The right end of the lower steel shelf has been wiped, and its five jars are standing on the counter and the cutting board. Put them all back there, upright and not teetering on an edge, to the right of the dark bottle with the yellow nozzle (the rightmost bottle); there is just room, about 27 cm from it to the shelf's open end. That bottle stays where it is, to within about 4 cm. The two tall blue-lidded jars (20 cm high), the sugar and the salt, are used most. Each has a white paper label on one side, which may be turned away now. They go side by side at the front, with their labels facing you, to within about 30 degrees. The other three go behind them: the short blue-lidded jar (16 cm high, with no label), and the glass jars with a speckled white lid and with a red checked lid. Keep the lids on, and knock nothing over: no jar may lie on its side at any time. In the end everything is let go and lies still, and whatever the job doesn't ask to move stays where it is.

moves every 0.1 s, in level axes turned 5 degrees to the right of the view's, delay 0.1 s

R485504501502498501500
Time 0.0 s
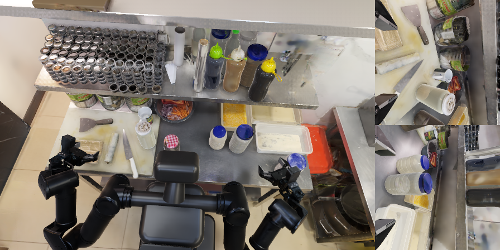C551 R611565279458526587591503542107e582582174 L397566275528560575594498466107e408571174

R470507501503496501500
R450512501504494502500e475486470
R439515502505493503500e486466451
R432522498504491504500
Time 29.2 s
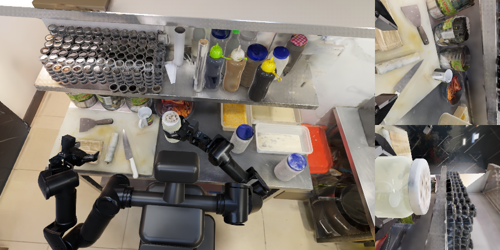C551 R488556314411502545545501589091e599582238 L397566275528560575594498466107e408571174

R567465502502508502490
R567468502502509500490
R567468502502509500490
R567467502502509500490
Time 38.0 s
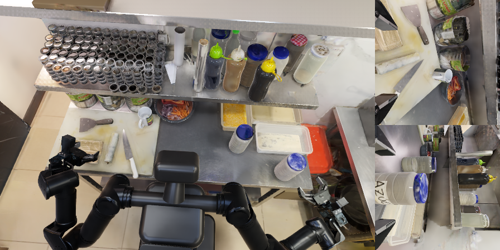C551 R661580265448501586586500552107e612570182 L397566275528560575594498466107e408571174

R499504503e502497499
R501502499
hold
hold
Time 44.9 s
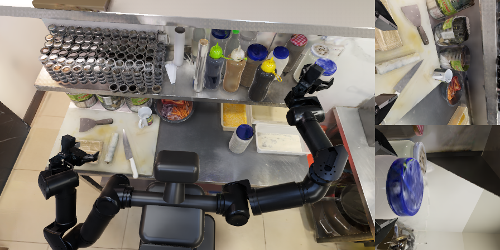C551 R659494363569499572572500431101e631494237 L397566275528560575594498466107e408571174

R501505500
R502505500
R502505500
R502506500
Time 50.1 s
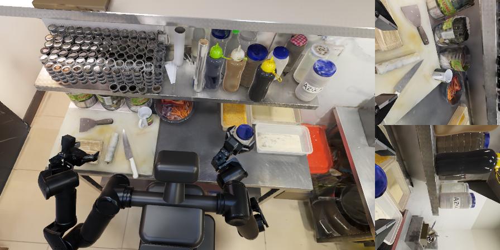C551 R584552306563497578578503437107e593588202 L397566275528560575594498466107e408571174

R477566484495498500500
R486561492496499500500
R492556497497499500500e489497479
R499547502e486500486
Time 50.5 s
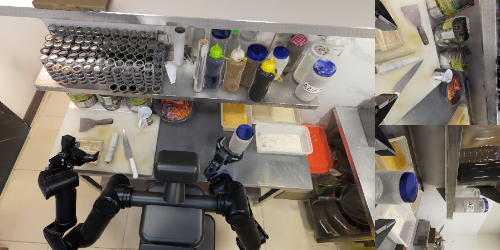C551 R577572302560498580580502440107e592585188 L397566275528560575594498466107e408571174

R504545504497500500500
R505525503
R503511501
R501503500
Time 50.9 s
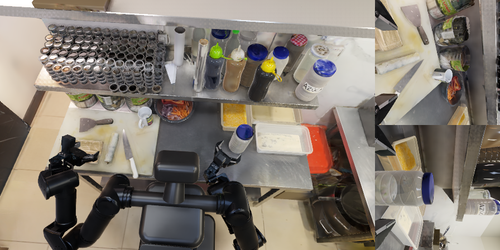C551 R577585303559499580580501441107e589585185 L397566275528560575594498466107e408571174

R501503500
R501503500
R501503500
R500503500
R500502500
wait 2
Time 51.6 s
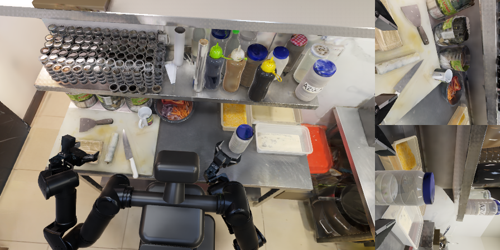C551 R577585303559500580580501441107e588586186 L397566275528560575594498466107e408571174

hold
R502501506500507500500
R504501513500513500500
R506497521501514500500
R510496524501513500500
R515496523501508500500
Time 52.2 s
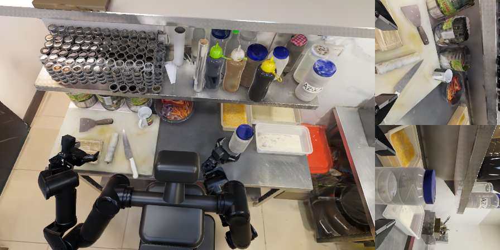C551 R580587308572500570570499428107e581590193 L397566275528560575594498466107e408571174

R517495521501503501500
R519496518
R520497518
R520498517e513499516
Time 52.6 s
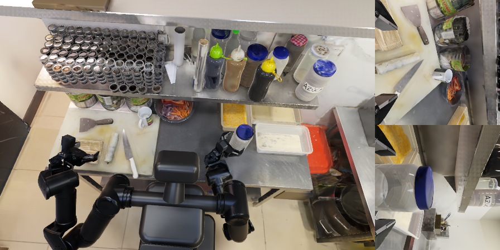C551 R586586316575501566566500425107e579592200 L397566275528560575594498466107e408571174

R520497517e515499516
R513495511501501498477
R506496506501500499477
R501498502501500500482
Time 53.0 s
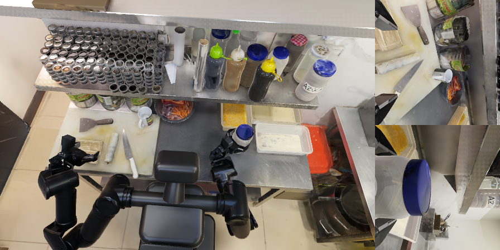C551 R592586321575500566566500425101e582592204 L397566275528560575594498466107e408571174

R501498501501500500484
R500498501500500500484
R500498501500500500484
hold
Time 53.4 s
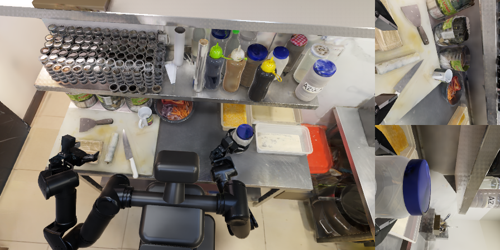C551 R592586321575500566566500425100e583592205 L397566275528560575594498466107e408571174

hold
hold
R499495501501493500490
R498491502501485500490
R497488500501476499490
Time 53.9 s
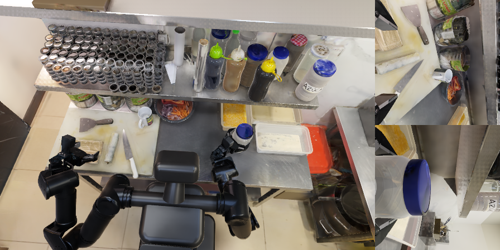C551 R591586322570501572572500430100e586591203 L397566275528560575594498466107e408571174

R497486499501470499490
R498489497501467498490
R498492496501467498490
R497495496501467498490
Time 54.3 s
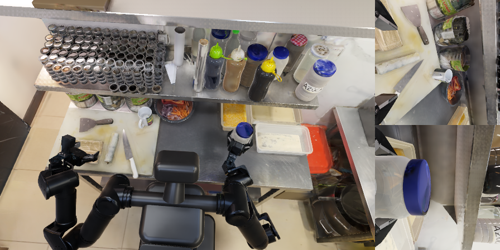C551 R588583323532501595595502468100e604580192 L397566275528560575594498466107e408571174

R497496496501467498490e534463484
R500499495501468497490e527468491
R501500495501468498490
R500499495501468498490
